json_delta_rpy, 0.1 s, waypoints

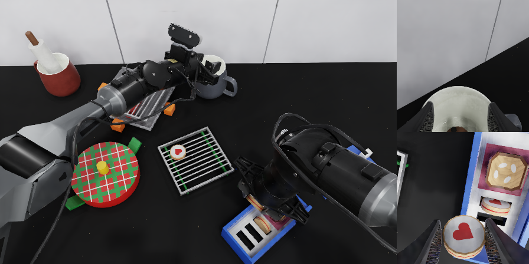R 225 -144 97, 14 10 -99, -66 -74 -16, 36. L 572 -56 107, 69 -59 -42, -62 -78 6, 47. Camera 16 -37 628, 56 0 -83, 1 -100 0

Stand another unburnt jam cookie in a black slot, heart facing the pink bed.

{"right": {"position": {"x": -35.0, "y": -5.3, "z": 0.0}, "rotation": {"roll": -0.6, "pitch": 6.6, "yaw": -6.5}, "grip": 0.34}, "left": {"position": {"x": -0.2, "y": -0.7, "z": -0.5}, "rotation": {"roll": 0.2, "pitch": -0.1, "yaw": -0.1}}}
